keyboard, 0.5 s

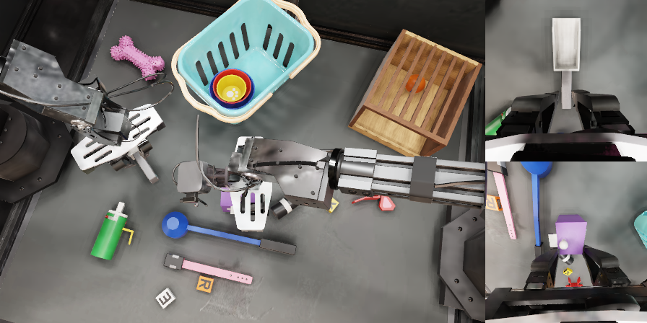R 13 640 130, -1 100 0, 0 0 100, 49. L -204 640 199, 0 100 0, 82 0 57, 27. Camera 700, -1 96 29, 100 1 0

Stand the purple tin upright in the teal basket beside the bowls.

R> a13 r87 w29 i1 e4 j1 x42
